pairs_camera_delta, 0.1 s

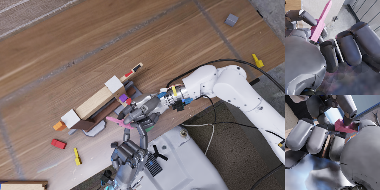R -56 81 525, -64 47 -61, 50 -35 -79, 12, tips -19 -153 231, -16 -170 231, -4 -138 138, 19 -142 130, 32 -145 124. L -35 89 539, -29 -95 15, 56 -29 -78, 14, tips -44 154 225, -43 175 226, -18 138 131, 4 142 127, 22 144 123. Camera 768, 0 -21 -98

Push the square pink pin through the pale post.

R: position x=+0 y=+0 z=+0 grip=-12 index index_x=+0 index_y=+0 index_z=+0 | L: position x=+0 y=+0 z=+0 rotation rx=+0.0 ry=-0.1 rz=+0.1 grip=-14 little little_x=+0 little_y=+0 little_z=+0
